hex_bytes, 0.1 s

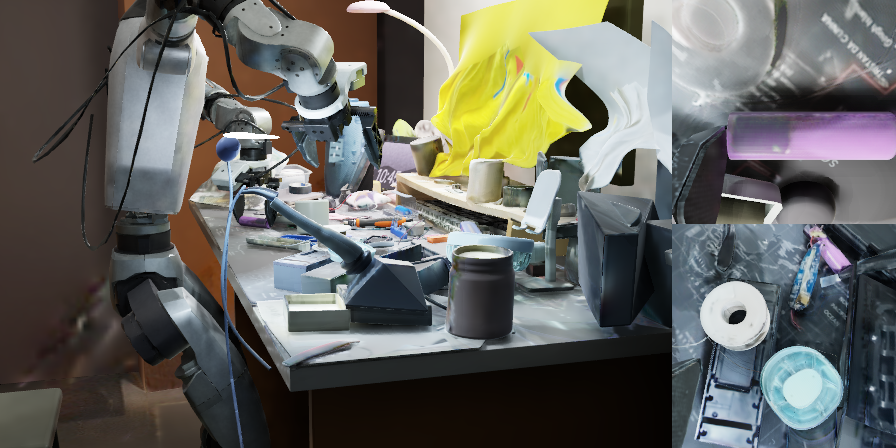R 10 107 1044, 27 77 58, 90 1 -44, 81. L -151 257 1479, 0 100 0, -83 0 56, 64. Camera 273, 0 18 98, 100 1 0

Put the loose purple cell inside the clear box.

80080080080080080000B8008008007FF7FF808B6C
